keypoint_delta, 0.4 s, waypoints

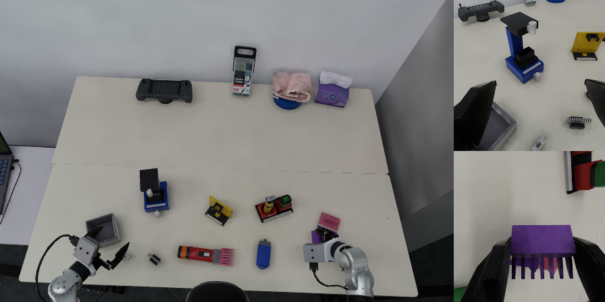R 286 1017 244, -25 85 47, -9 -50 86, 51. L -290 920 225, 49 35 80, 85 0 -52, 82. Camera 1099, 1 88 47, 100 -1 0

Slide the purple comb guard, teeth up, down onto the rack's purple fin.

R498491522559488529538537451 L500500500500500500500500500
